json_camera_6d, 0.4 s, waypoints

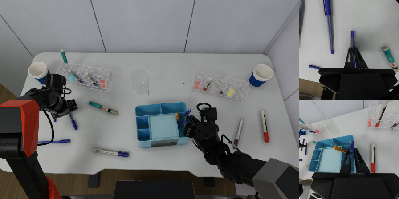R 145 69 782, -25 -54 81, 95 2 31, 9. L -344 56 918, -11 22 97, 90 -40 19, 7. Camera 853, -1 -45 -89
{"right": {"position": [0.145, 0.069, 0.782], "rotation": [0.184, -0.843, -0.506, 0.951, 0.022, 0.308], "gripper": 0.009}, "left": {"position": [-0.344, 0.056, 0.918], "rotation": [-0.433, -0.888, 0.155, 0.895, -0.403, 0.190], "gripper": 0.007}}

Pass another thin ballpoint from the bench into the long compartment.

{"right": {"position": [0.145, 0.070, 0.782], "rotation": [0.189, -0.844, -0.502, 0.951, 0.030, 0.307], "gripper": 0.020}, "left": {"position": [-0.334, 0.047, 0.894], "rotation": [-0.472, -0.861, 0.190, 0.879, -0.444, 0.173], "gripper": 0.000}}
